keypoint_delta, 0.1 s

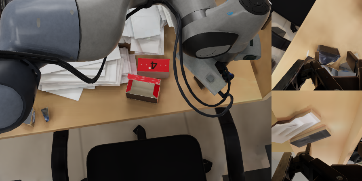R 445 457 410, -6 86 50, -99 2 -15, 87. L 157 814 311, -12 99 -6, -67 -4 74, 56. Camera 861, -4 95 31, 100 5 0

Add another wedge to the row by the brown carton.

R500500500504500501496500499 L506516501501501492499500502
